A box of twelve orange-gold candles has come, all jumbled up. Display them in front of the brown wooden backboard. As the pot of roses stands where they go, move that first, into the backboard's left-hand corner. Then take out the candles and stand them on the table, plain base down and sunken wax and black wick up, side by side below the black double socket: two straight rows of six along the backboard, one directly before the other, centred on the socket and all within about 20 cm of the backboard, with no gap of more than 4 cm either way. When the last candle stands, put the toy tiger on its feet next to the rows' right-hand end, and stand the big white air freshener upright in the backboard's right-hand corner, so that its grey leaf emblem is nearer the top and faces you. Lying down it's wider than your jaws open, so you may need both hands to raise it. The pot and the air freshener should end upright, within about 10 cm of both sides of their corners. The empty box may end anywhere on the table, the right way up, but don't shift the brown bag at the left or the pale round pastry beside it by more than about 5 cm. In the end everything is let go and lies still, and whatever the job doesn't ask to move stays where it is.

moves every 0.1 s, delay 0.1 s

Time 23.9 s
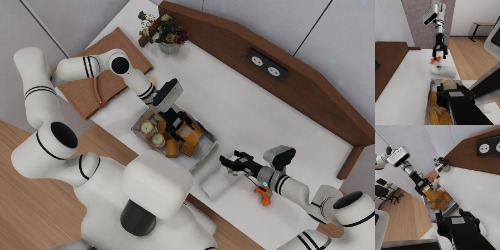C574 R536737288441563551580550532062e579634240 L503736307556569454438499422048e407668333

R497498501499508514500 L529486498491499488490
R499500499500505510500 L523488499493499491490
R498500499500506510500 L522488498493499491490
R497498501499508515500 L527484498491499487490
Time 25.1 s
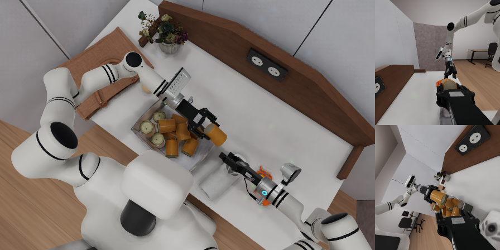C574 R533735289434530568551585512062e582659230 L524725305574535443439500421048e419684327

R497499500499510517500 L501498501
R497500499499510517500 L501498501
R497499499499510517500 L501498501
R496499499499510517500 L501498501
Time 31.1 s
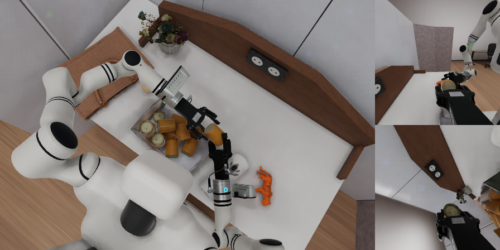C574 R528728305495480598441579513051e554698214 L522723307574534442438500421061e417683327

R501503483498499495490 L473492519500496502500
R505505486496499491490 L469499514501491505500
R507505494495499486490 L465507509502487507500
R505504498496498489490 L469509506502489506500
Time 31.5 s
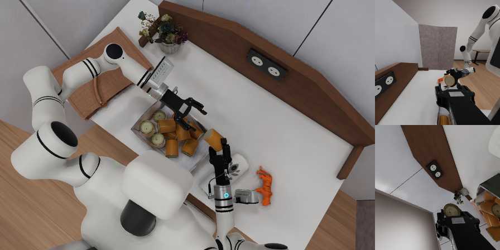C574 R528729300491486599451587508051e558696212 L510721314578539451448498415061e405679324

R506504500496498490490 L470511503502489506500
R507505502496498488490 L468515501502488506500
R508505503496498488490 L465518499502488507500
R508506505495498488490 L465517500501488507500
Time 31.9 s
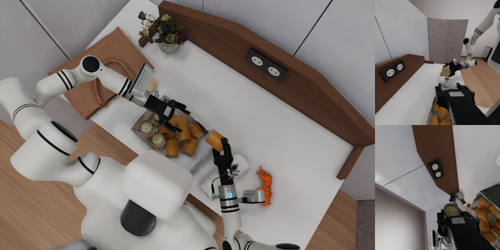C574 R530731300487493599465594502051e564692213 L498726315581547465462497408061e390675314

R508506507495498488490 L465516499501489506500
R510505508496498488490 L464517499501488506500
R508502506498499493490 L476511499501492504500
R508503507497499493490 L476510500501492505500
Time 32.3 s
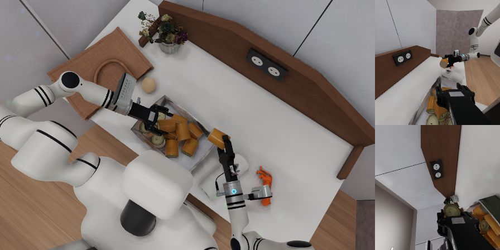C574 R532733303484501599478598496051e569687215 L486732315582552477474497403061e380671302

R509505509496498489490 L470512502502490505500
R512505511496498488490 L463515500501489506500
R509503508498499493490 L475510499500492505500
R508503509498499492490 L476509500500492505500
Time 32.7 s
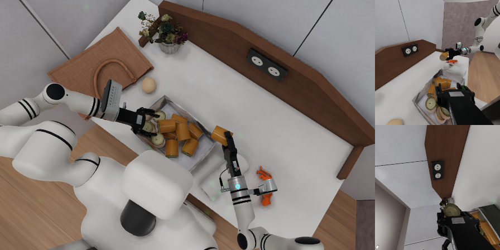C574 R535735306482508598492599490051e573682218 L474736316580559489488498401061e374665290

R510506512496499489490 L470510501501490505500
R513505515496498488490 L463513501501488506500
R514506517496498487490 L463513500501487507500
R516507519495498485490 L463512500501487507500
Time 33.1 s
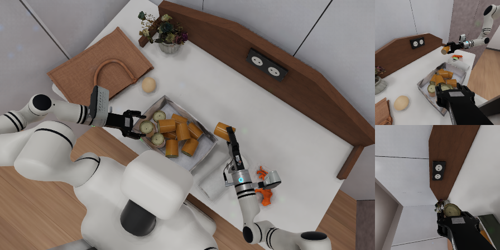C574 R539738311482518597509598484051e575678221 L462741317576565503504500400061e371661280

R513506516496498488490 L471509500501490505500
R515506519496498487490 L486505500500495503500
R518509523495497484490 L497501500
R521508527494497482490
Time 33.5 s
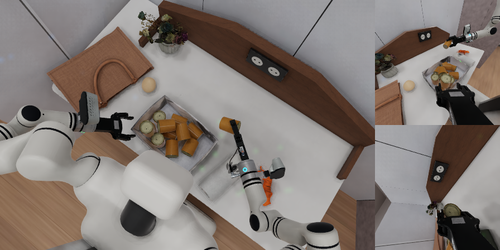C574 R544742317482527595526594478051e577673226 L454743317572568510512501401061e371657272

R522509528494497481490
R521508528494497482490
R520509527494497482490
R519508527495497482490
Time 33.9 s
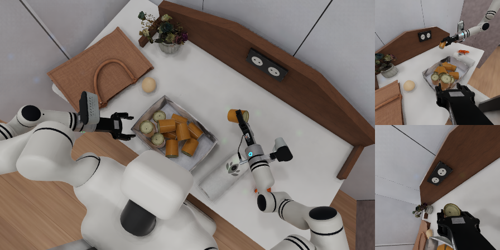C574 R554747328488542590554579470051e577665236 L454743317572568510512501401061e371657272

R518509527495497482490
R515510525494497482490
R514510523494497483490
R513510522494497483490
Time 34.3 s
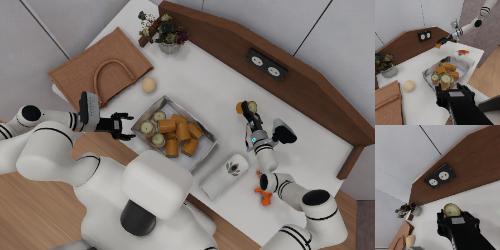C574 R561751337496551586571562467051e573662244 L454743317572568509512501401061e371657272

R513510521494497482490
R509509519494497483490
R508509518494497483490
R506509516494497483490
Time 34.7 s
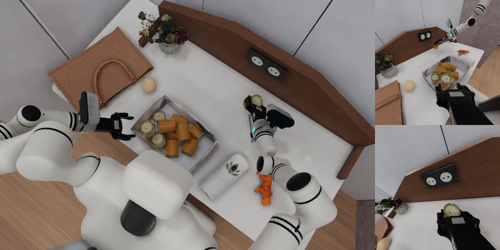C574 R569756344509560579587534465051e564660255 L454743317572568509512501401061e371657272

R503509514494496483490
R499510511494496484490
R498509509495497484490
R495506506497498491490
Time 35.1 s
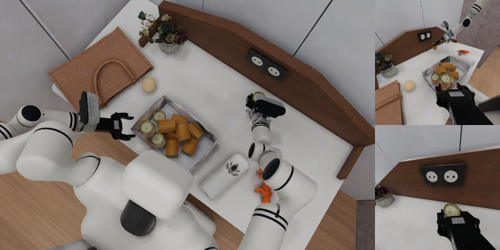C574 R573760348522564574594506467051e554660262 L454743317572568509512501401061e371657272

R492506504499499498490
R498507501499499498490
R500508500
R500509499499500498490
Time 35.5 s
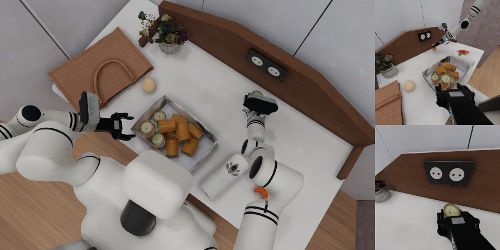C574 R571763349523564574595503468051e549663264 L454743317572568509512501401061e371657272

R501509499
R498508499499500499490
R500505499
hold
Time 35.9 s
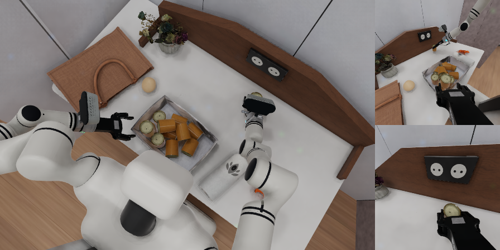C574 R571765349524564573595500469051e547665263 L454743317572568509512501401061e371657272

hold
hold
hold
R500504500501500499490 L508506501
R500508500503500499490 L516513502499500502500
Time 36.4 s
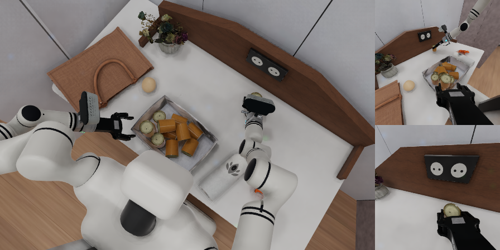C574 R571766349524564573595500468051e547666263 L455744317572569509512501401061e371658273

R499511499 L520514503
R499511498 L518513504
R499509499 L516513504
R499508499 L515513504
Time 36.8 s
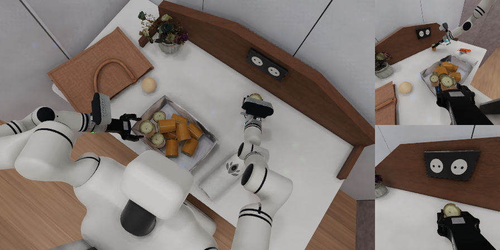C574 R571769349525562574595500468051e546672261 L462750318571570509512500401061e372662279

R499505499 L514511503
L513511502
R500500500501500500514 L508506502500500500476
R501500500501500500510 L503502501500500500476
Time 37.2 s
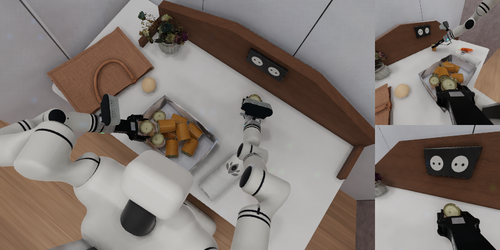C574 R571770349525562575595500468052e545674260 L466754318571570509512500401057e373666283

R500500500500500500508 L500500501500500500484
L500500500500500500487
L500500500500500500487
L500500500500500500487
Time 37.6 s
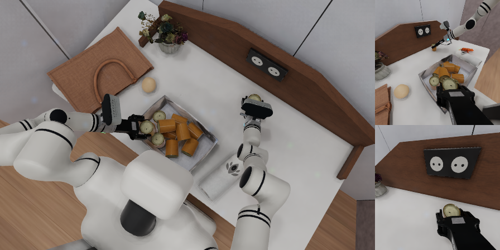C574 R571770349525561575595500469060e546673260 L467754319571570509512500401051e373666283

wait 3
R499495496 L500489500
R498489491 L500477500
R499483490e514475507 L501468502
R500479490e515475505 L502465503501501501490
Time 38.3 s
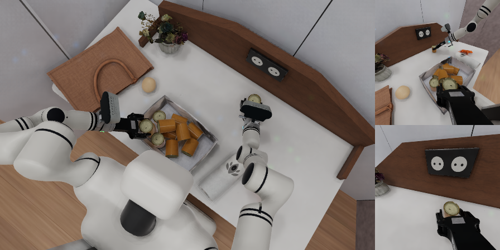C574 R568768345524562575595500469060e547668262 L467746319571570509513499401051e372661286

R502483490 L502470502
R501482490499498499500 L512478508501502502490
R497481487498495499500 L522483514
R498480487498494499500 L529482518503504501490
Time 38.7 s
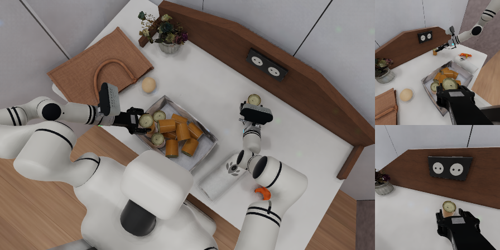C574 R567763340522564574596499471060e552660263 L470738321569572508514498401051e371654292

R497482486497492499500 L530491517503503501490
R496485485496490499500 L532500518503502501490
R496486484495489499500 L536502517
R500490490497494499500 L524500512
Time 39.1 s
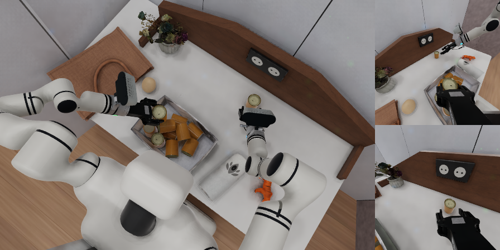C574 R564757334513568573599498485060e557650263 L482736327568573508512500401051e376660305

R499491489497494499500 L524502512501500499490e516528510
R493491483496491499500 L527508515e523534512
R493490479495490499500 L535507517500498499490
R497492488497494499500 L524503510
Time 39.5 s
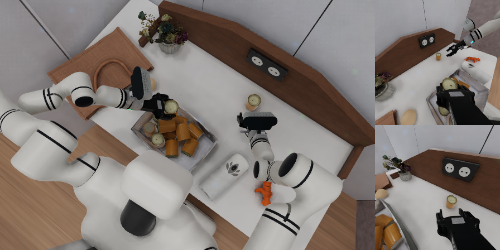C574 R560754326504573569600496499060e561642261 L493739334567573510514500401051e385672311

R496493487497494499500 L524504509
R491492480496490499500e512485490 L527509513500499500490
R490491476495489499500e514482488 L534509516
R497492487498495500500 L523505509
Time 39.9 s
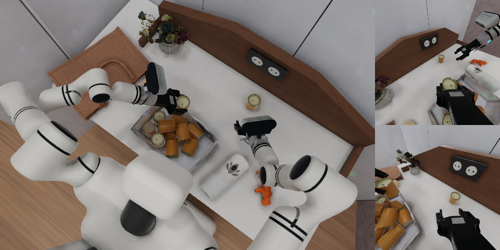C574 R556751319496577564599495512060e564636258 L504742338567573511515501401051e395679316

R496493486498494499500 L523505509500499499490
R490492480496490499500 L528509512500497499490
R488491476495489499500 L534510513
R495492487498494499500 L523506507
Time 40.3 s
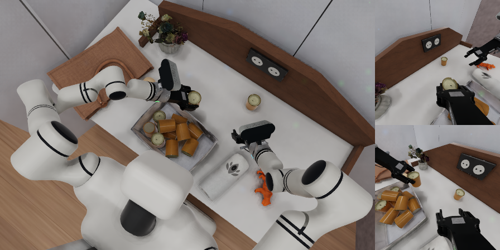C574 R552749312490580560597495523060e567632255 L512745342567573513518501402051e404684319

R494492487497494499500 L523505509500499499490e523512502
R490491480496491499500 L529508513500497500490e530514502
R488489477496489499500 L535509513500497499490
R494492487497494500500 L524504507
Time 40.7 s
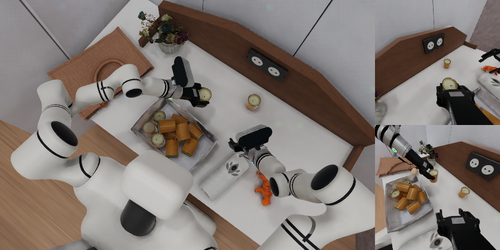C574 R548746304484583554594496535060e568626252 L522748347567573515521501402051e414688320

R495492487497494500500 L523505508500498499490
R492491481496490499500 L528508512500497499490
R491491476495489498500 L535508513500497498490
R497493486498494499500e503491491 L524504508
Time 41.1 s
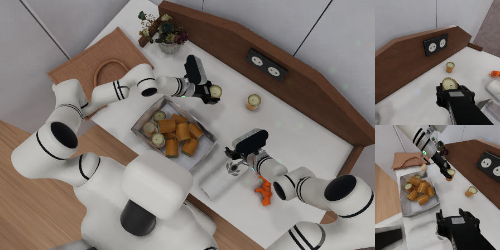C574 R543743296477586545587498549060e571621246 L534752352567572518524501403051e426691321

R496493487498494499500 L524504507500498499490
R492492482496491499500 L529508511500496499490
R490490479496489499500e492483499 L535508512500496498490
R496493488498491498500e491488503 L524505506
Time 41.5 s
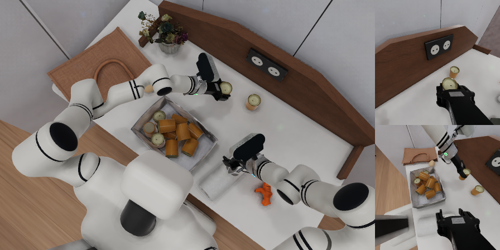C574 R540741289474589538583501556060e571617244 L542755355567571521528501404051e436691321

R496495499500496499500 L521506505500497499490e523501495
R499498503 L522508507500495499490
L523508505499496498490
L520506504500497498490
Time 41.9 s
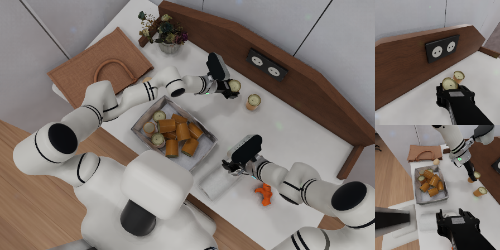C574 R539739288473589536580500560060e570615244 L552759359567570525534500406051e446691319

L512504503
L508506499
L504508500
L503508499
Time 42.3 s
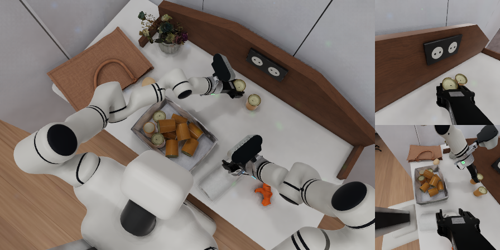C574 R539739288473589536580500560060e570615244 L555761360567570526536501407051e452690318

L503507499
L503507499e505495504
L503507499e505494504
L502506502
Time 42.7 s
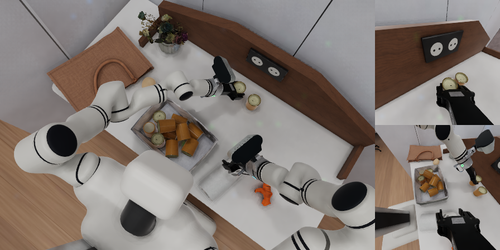C574 R539739288473589536580500560060e570615244 L556764359567570526536500407051e453689318

L502503502
hold
L502499498
L501500498
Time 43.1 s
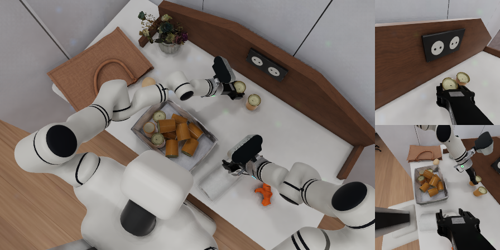C574 R539739288473589536580500560060e570615244 L556765360567569526536501407051e455688319

L501500498
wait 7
R499498501505494503500 L499505500
R498496503510489505500 L499510500
R495498500512488504500 L499511500
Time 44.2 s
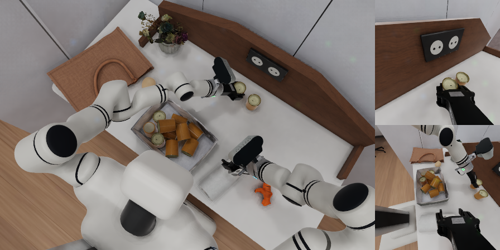C574 R539739289468587539576499565060e572616243 L556767360567569526535500407051e455688318

R489499499513488503500 L500509499
R484501498513490502500 L501507500
R480503498513490500500 L500507500
R477506499511491499500 L501503501
